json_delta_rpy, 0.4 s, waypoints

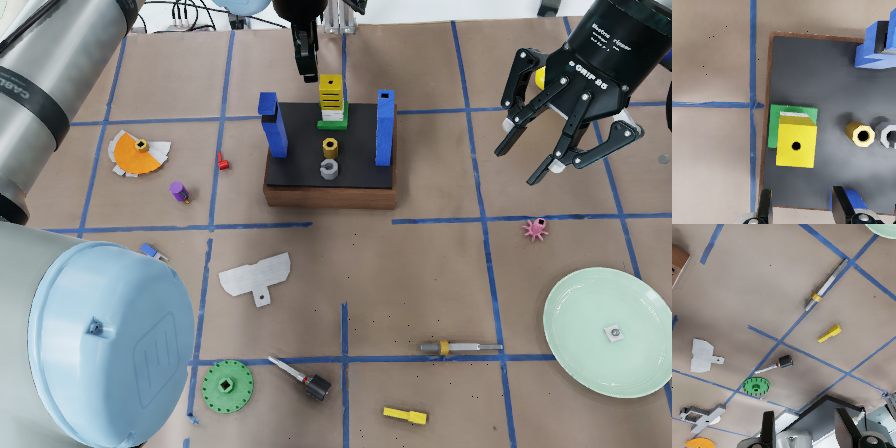R 455 -202 351, -35 42 -84, -80 -60 2, 43. L 730 38 208, 0 -1 -100, -100 -5 0, 44. Camera 177 -28 802, 42 4 -91, -1 -100 -5

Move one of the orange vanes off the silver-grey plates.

{"right": {"position": {"x": 0.4, "y": -0.5, "z": 0.0}, "rotation": {"roll": 0.0, "pitch": 0.1, "yaw": 0.0}}, "left": {"position": {"x": -4.5, "y": 50.0, "z": 34.5}, "rotation": {"roll": 0.0, "pitch": 0.0, "yaw": 10.0}}}
